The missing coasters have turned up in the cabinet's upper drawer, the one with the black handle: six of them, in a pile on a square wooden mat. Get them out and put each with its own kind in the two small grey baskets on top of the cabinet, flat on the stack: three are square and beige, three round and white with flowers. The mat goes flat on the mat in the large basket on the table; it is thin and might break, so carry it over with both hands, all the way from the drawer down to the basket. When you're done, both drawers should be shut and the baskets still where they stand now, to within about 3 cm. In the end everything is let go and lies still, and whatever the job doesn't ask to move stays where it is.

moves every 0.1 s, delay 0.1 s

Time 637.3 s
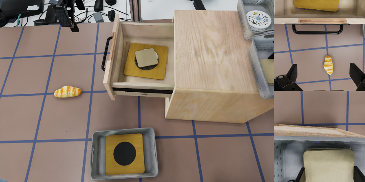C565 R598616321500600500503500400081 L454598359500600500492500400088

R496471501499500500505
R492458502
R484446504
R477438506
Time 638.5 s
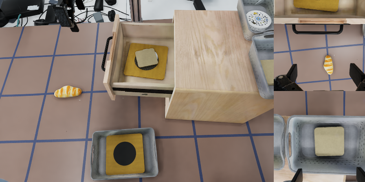C565 R590591323500600500503500400089 L454598359500600500492500400088

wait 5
R495502507
R478507525501498500500
R449516551501496500500
R412528576501493500500
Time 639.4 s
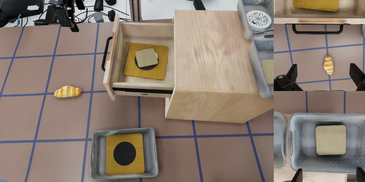C565 R588592326500600499503499400089 L454598359500600500492500400088

R420525567500494500500
R387538576500492500500
R411530555500494500500
R377543559500493500500
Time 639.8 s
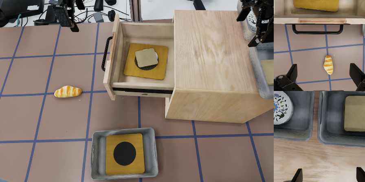C565 R565599345500600500509499400089 L454598359500600500492500400088

R403535543500494500500
R370548543500493500500
R399538530500495500500
R376547525500494500500
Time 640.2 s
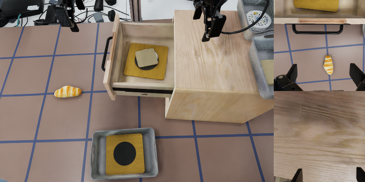C565 R539609356500600499515499401089 L454598359500600500492500400088

R405536516500495500500
R397541511501495500500
R412535506501496500500
R434526503501497500500
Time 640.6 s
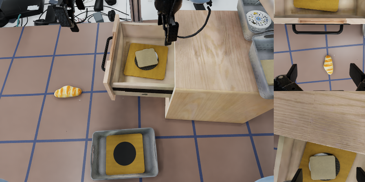C565 R517618360500600499518499402089 L454598359500600500492500400088

R457517501
R476509500
R489504500
R495502500
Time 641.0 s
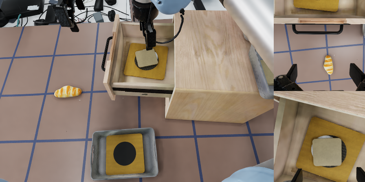C565 R504623360501600500520500402089 L454598359500600500492500400088

R498501501
hold
hold
hold
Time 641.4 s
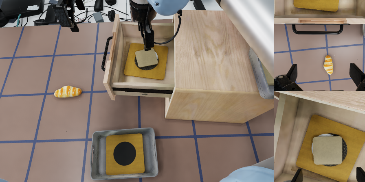C565 R503623360500600500521500402089 L454598359500600500492500400088

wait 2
R501515501
R504551502
R507585499
R509594497
R508577496
R506552495
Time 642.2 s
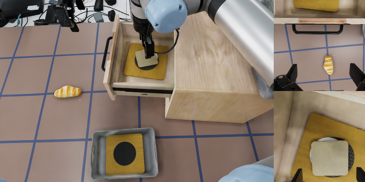C565 R504641360500600500521500402089 L454598359500600500492500400088

R504529496
R502515498
R501507499
R501504499
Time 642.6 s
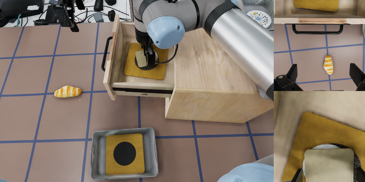C565 R505648360500600500521500402089 L454598359500600500492500400088

R501502499
hold
hold
hold
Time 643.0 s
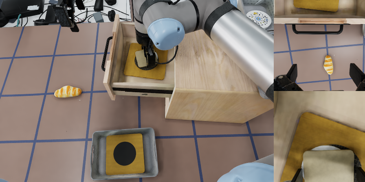C565 R505649359501600500521500402088 L454598359500600500492500400088

hold
hold
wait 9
R500501500500500500484
R500501500500500500484
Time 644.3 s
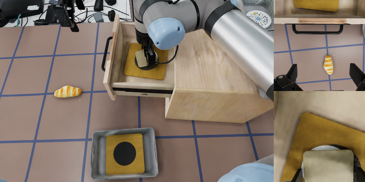C565 R506648359500600500521500402088 L454598359500600500492500400088

R500501500500500500484
hold
R500501500499500500494
R500501500499500500494
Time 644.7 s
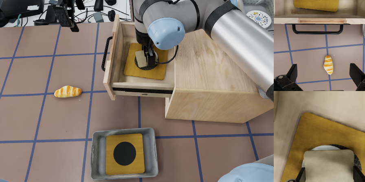C565 R505648359500600500521500402079 L454598359500600500492500400088

R500501500499500500494
hold
hold
hold
hold
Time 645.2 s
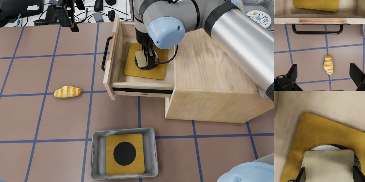C565 R505648359500600500521500402079 L454598359500600500492500400088

R500494500
R500486500
R501470500
R502454500
R507436499
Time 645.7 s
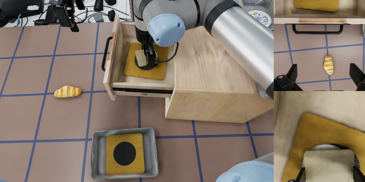C565 R506646360501600499521499402079 L454598359500600500492500400088

R511422499
R515416498
R517414498
R517423498
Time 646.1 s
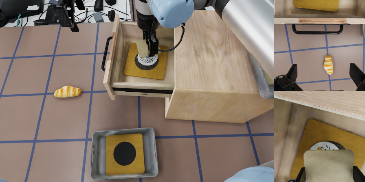C565 R508627360501600499521499402079 L454598359500600500492500400088

R515433498
R511452498
R507469498
R504481498
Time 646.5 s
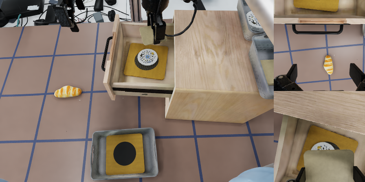C565 R511614359501600499521499402079 L454598359500600500492500400088

R502489499
R501493499
R501495499
R500496499
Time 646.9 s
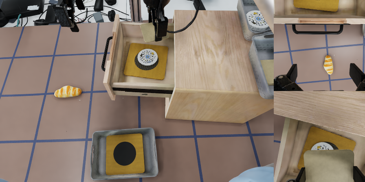C565 R512611359500600499521499402079 L454598359500600500492500400088

R500498500
hold
hold
hold
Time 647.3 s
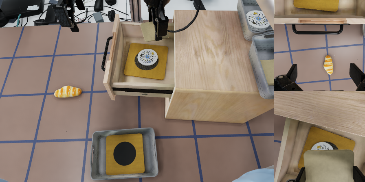C565 R512610359500600500521499402079 L454598359500600500492500400088

hold
R512497500
R545488497500502500490
R591475490500505500490
R638463475500507500490
R621468476500506500490
R644464457500508500490
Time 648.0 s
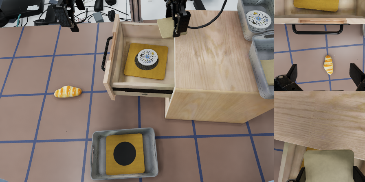C565 R535604357500600500517500401079 L454598359500600500492500400088

R606474463500506500490
R623472444499508500490
R591480454499506500490
R604480436499507500490
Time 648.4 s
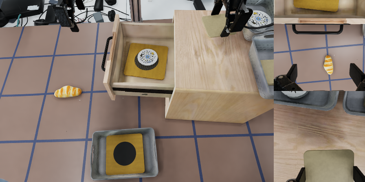C565 R560597348500600500512500401079 L454598359500600500492500400088

R603482424500508501490
R581487436500506501490
R573490434500506501490
R553495447500505500490
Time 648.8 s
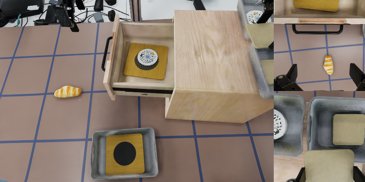C565 R584592333500600500506500400079 L454598359500600500492500400088

R536497462499503500490
R521499475
R511500486
R505501493
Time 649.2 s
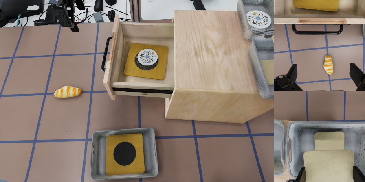C565 R594591323500600500503500400079 L454598359500600500492500400088

R502501497
R501501498
hold
hold
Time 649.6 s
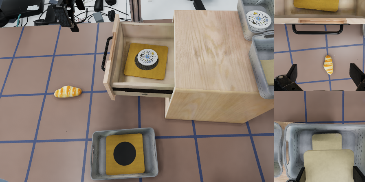C565 R595591322500600500503500400079 L454598359500600500492500400088

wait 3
R502514502
R508546503
R513576501
R514584499
R511568498
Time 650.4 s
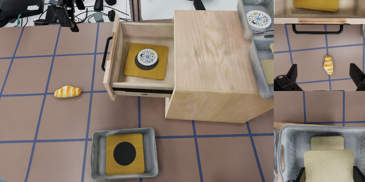C565 R597603322500600499503499400079 L454598359500600500492500400088

R507546498
R503526498
R502512499
R501505500
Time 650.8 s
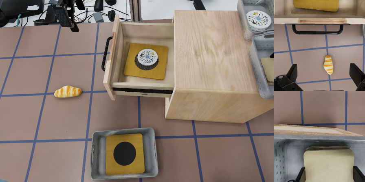C565 R598614321500600499503499400079 L454598359500600500492500400088

hold
R499497501
R499496500
R499496500
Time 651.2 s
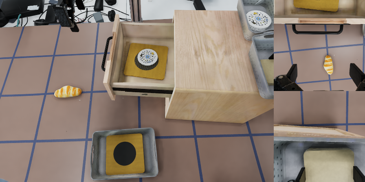C565 R599615321500600500503500400079 L454598359500600500492500400088

R499496500
R499496500500500500514
R499495500500500500510
R499489500500500500510
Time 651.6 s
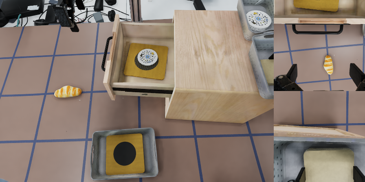C565 R599615321500600500503500400079 L454598359500600500492500400088

R499482500499500500510
R496467502499500500505
R492452503
R484441505
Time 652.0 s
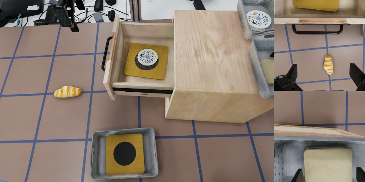C565 R598613321500600500503500400089 L454598359500600500492500400088

R476434507
R474437507
R474443506
R480458504
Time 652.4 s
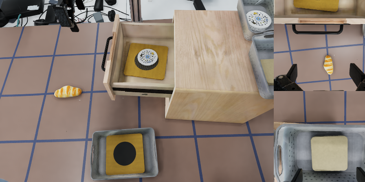C565 R594600323500600500503500400089 L454598359500600500492500400088

R486471502
R492481501
R495487500
R497492500
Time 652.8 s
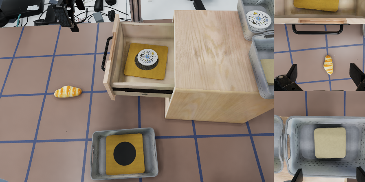C565 R590592323500600500503500400089 L454598359500600500492500400088

R499496500
hold
hold
R501502500
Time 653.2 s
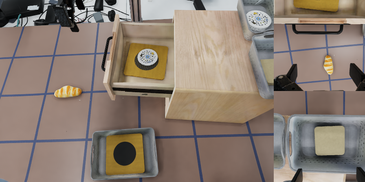C565 R590590323500600499503499400089 L454598359500600500492500400088

R501503500
R501503500
R501502500
hold
hold
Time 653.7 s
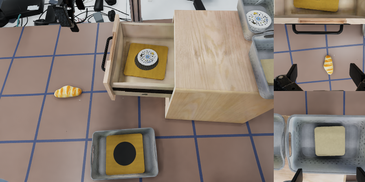C565 R590591324500600499503499400089 L454598359500600500492500400088

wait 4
R496501505
R484505518500501501500
R465512538500502501500
R439523560500503501500
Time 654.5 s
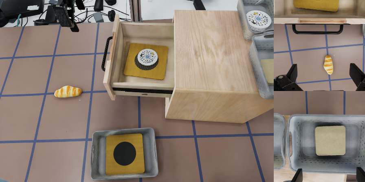C565 R588591326500600500502500400089 L454598359500600500492500400088

R410534577500504500500
R421531564500503500500
R398540569500504500500
R376550567500504500500
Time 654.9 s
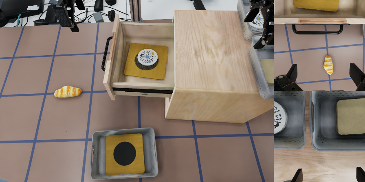C565 R572597340500600500500500400089 L454598359500600500492500400088

R396542552500504500500
R375552549500504500500
R405540532
R388548528500503500500
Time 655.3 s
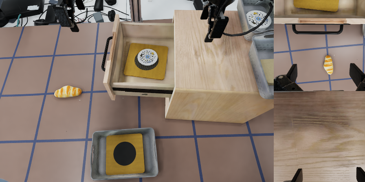C565 R546607354500600500496500400089 L454598359500600500492500400088

R380552522500503500500
R403543515
R405542510
R425534505500502500500
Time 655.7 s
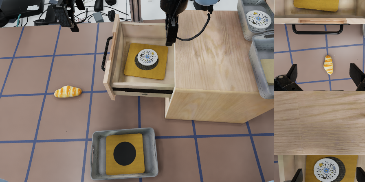C565 R518619360500600500494500400089 L454598359500600500492500400088

R447525502
R466517501
R482510500
R491506500
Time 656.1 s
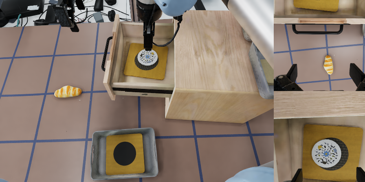C565 R506625361500600500493500400089 L454598359500600500492500400088

R495504500
R497503500
R498502500
hold
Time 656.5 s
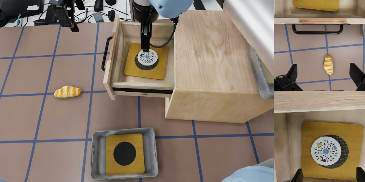C565 R505625361500600500492500400089 L454598359500600500492500400088

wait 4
R502515502
R504548503
R507581502
R509589500
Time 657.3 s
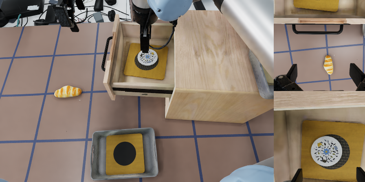C565 R505629361500600500493500400089 L454598359500600500492500400088

R507572498
R506549497
R504527498
R502514499
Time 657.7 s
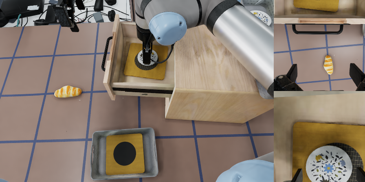C565 R506647361500600500493500400089 L454598359500600500492500400088

R502507499
R501504500
R501502500
hold
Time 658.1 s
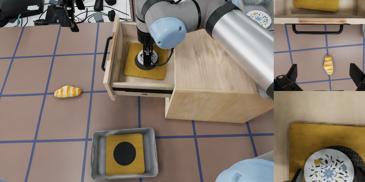C565 R506649361500600500492500400089 L454598359500600500492500400088

hold
hold
hold
R500499500500500500487
R500499500500500500487
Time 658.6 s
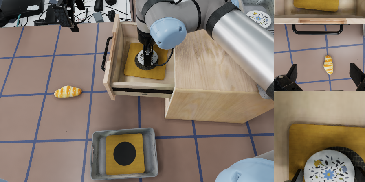C565 R507650361500600500492500400089 L454598359500600500492500400088

R500499500500500500487
hold
R500500500500500500494
R500500500500500500495
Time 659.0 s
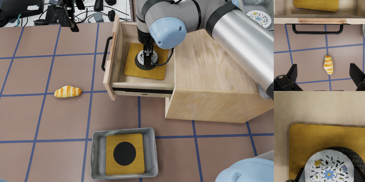C565 R507650361500600500492500400081 L454598359500600500492500400088

R500500500500500500495
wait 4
R500492500
R500485500
R501468500
R502453500
R506434499
R511421499
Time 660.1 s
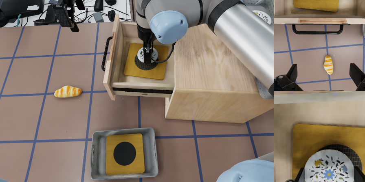C565 R507644361500600499492499400081 L454598359500600500492500400088

R515415498
R518413498
R517422498
R515432498
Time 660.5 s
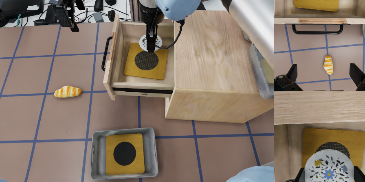C565 R510623361500600499492499400081 L454598359500600500492500400088

R511452498
R507469498
R504482498
R502490499
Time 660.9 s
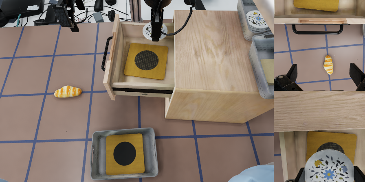C565 R513612361500600499492499400081 L454598359500600500492500400088

R501494499
R500496499
R500498499
hold
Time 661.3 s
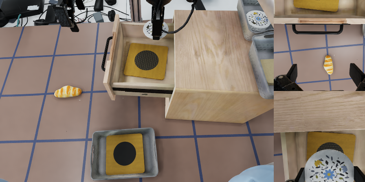C565 R513611360500600500492500400081 L454598359500600500492500400088

hold
hold
hold
hold
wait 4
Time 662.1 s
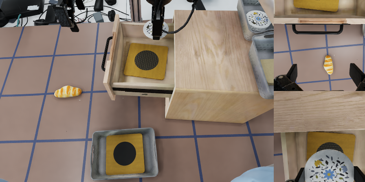C565 R513611360500600500492500400081 L454598359500600500492500400088

R511497505
R541489518
R585478533
R633465544
R618469537
R646463534
